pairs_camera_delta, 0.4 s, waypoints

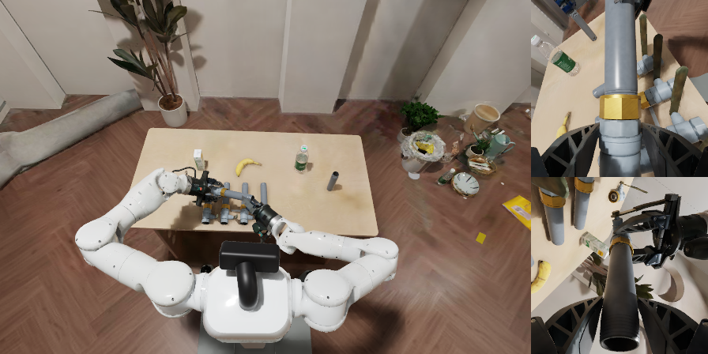R -75 84 1207, -70 -55 45, -46 -14 -88, 33. L -197 63 1272, 72 20 67, -22 97 -6, 40. Camera 1273, 2 -54 -84

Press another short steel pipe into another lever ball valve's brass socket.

R: position x=-1 y=+3 z=+3 rotation rx=-0.2 ry=-0.7 rz=+0.0 grip=+27 | L: position x=+4 y=+1 z=-2 rotation rx=-0.1 ry=+0.7 rz=+0.3 grip=-18
